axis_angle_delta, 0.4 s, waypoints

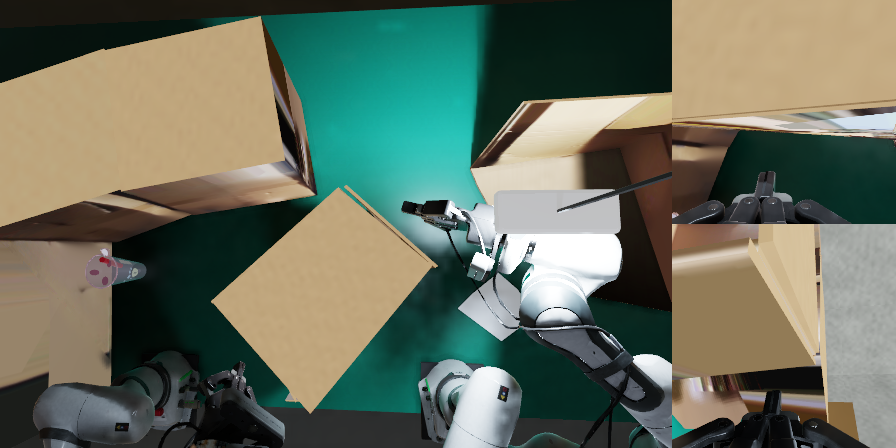R 436 -265 449, 26 95 -19, 15 15 98, 0. L 129 54 454, 54 9 -84, -63 -62 -47, 1. Camera 320 -211 1257, 10 10 -99, 1 -99 -10

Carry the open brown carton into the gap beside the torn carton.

right position: 0.6 0.0 0.5; rotation: 0.54 0.08 -0.84 1.4
left position: 0.1 0.8 0.5; rotation: 0.20 -0.95 -0.22 3.1; gripper: 0.0
